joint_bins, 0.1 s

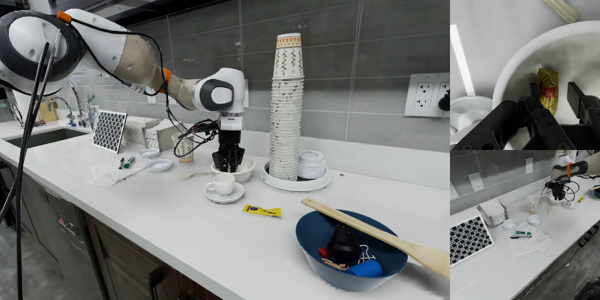R joints 1 54 -17 -64 13 110 82, 722 -125 18, -14 2 -99, 98 -13 -14, 36. Camera 146 -567 361, 75 58 -33, 59 -80 -6

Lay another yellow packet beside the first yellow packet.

128 128 128 127 128 129 128 102
